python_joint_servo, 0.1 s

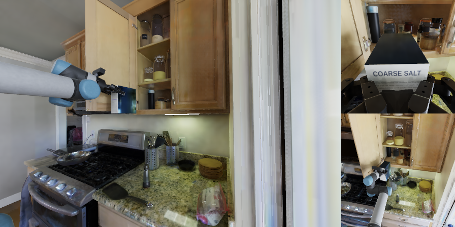R joints -175 -112 111 -163 -103 3, 482 123 608, 96 -14 -26, -14 -99 0, 61. Camera -24 -474 476, 90 43 0, 43 -90 -2
arm.servo_j([-3.050, -1.954, 1.933, -2.853, -1.795, 0.059])
arm.gripper.move(0.061)

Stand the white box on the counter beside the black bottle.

arm.servo_j([-3.049, -1.944, 1.937, -2.863, -1.797, 0.060])
arm.gripper.move(0.021)
